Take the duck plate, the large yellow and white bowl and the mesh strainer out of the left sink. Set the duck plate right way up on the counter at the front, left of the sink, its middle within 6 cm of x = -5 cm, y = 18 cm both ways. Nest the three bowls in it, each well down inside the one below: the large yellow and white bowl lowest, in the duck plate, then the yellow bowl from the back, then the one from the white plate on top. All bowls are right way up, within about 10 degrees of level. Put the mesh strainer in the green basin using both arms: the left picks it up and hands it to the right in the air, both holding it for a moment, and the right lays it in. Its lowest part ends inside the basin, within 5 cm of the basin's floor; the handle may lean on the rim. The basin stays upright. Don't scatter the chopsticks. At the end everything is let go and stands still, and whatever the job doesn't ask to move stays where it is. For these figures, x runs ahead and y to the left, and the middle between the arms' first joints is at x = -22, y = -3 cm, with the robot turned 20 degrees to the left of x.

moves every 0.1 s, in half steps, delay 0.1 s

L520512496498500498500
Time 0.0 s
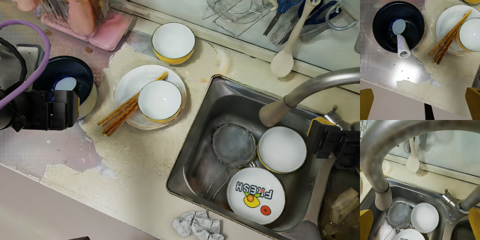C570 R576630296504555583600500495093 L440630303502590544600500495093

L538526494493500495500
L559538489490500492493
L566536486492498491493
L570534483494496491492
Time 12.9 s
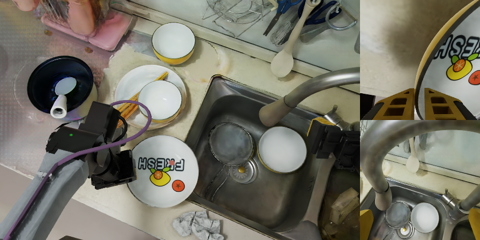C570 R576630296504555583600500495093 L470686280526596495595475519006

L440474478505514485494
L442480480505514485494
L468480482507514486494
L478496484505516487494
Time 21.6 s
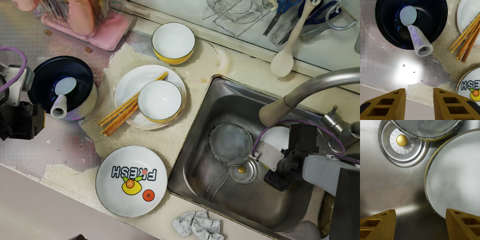C570 R571722291499599517557487581046 L426650305504591541600500490025

R499502496494502499500
R501504494
R498504490
R499504488
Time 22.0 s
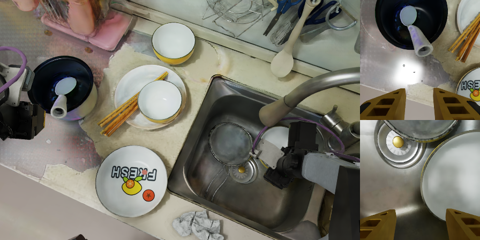C570 R571722292500599517557486581046 L426650305504591541600500490025

R498502490
R498502492
R499500494
hold
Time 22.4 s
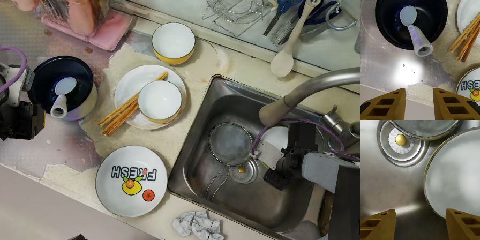C570 R571722291500599515557488581046 L426650305504591541600500490025

hold
hold
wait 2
R503522514504496499500
R505542525508492498500
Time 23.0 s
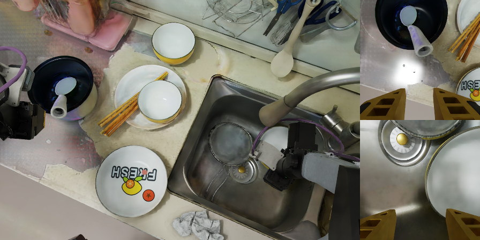C570 R571722291500599514557488581046 L426650305504591541600500490025

R507552533509488496500
R509538541513488495500
R511528543517488494500
R511522541520488496500
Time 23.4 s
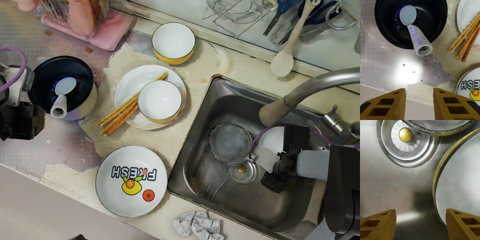C570 R571730290499599511556491583046 L426650305504591540600500490025

R509522533518490496500
R507520525513490495500
R506518519511492496500
R507516513509492496500
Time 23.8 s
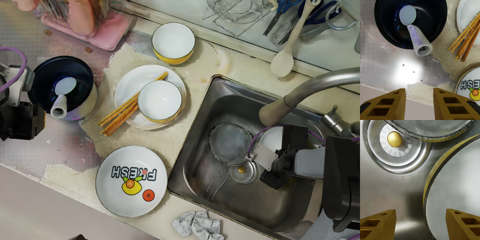C570 R571734294500599516553486584046 L426650305504591540600499490025

R506516509508494498500
R505518505506494499500
R504518501506494499500
R504514501505494497500
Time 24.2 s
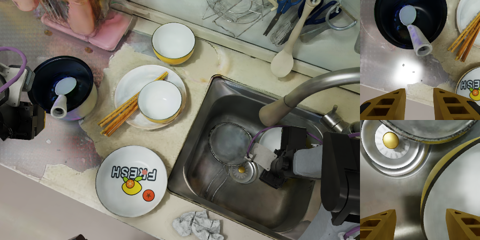C570 R571736295500598517552485584046 L426650305504591540600499490025

R504508501505496497500
R504504499503496497500
R505504497
R505506495
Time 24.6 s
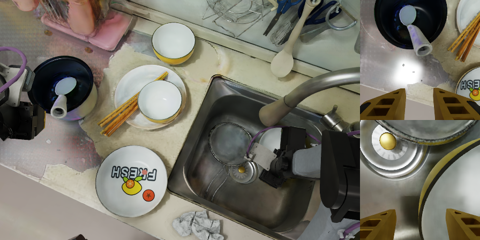C570 R571737296500598519552484584046 L426650305504591540600499490025

R505506495
R503504495
R501504496
hold
hold
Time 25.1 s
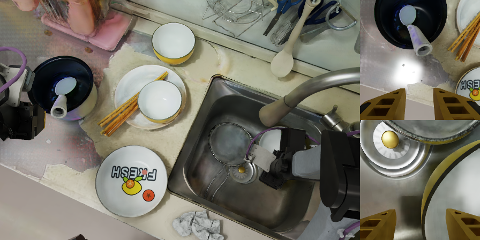C570 R571737295501598519550483585046 L426650305504591540600499490025

hold
hold
R500500498500500500460
R500500498500500500460
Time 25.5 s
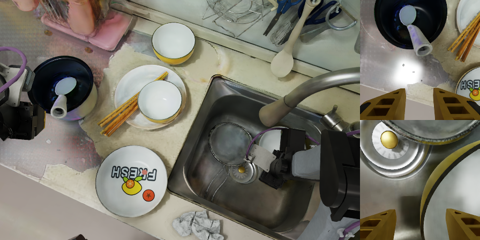C570 R571738295501598520550483585035 L426650305504591540600499490025

R500500500500500500476
R500500498498500500494
R500500498498502502495
R500500498498502500495
R497478495500502502495
R494456491
R488430482501500504495
